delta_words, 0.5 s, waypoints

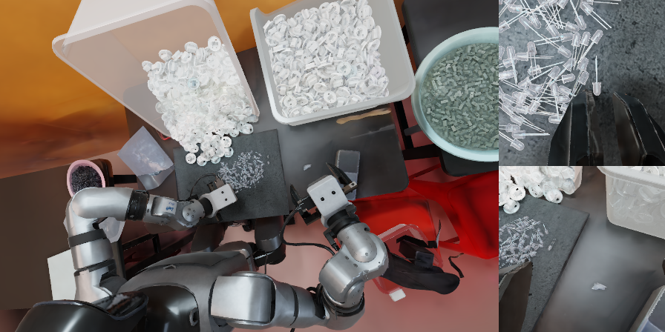R 19 511 -14, -44 61 66, 85 4 53, 80. L -197 673 -66, 43 87 23, 46 0 -89, 12. Camera 696, -21 98 2, 98 21 0

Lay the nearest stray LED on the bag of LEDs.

R right 0 L right 1 down 11 near 1 ccw 1 close 1
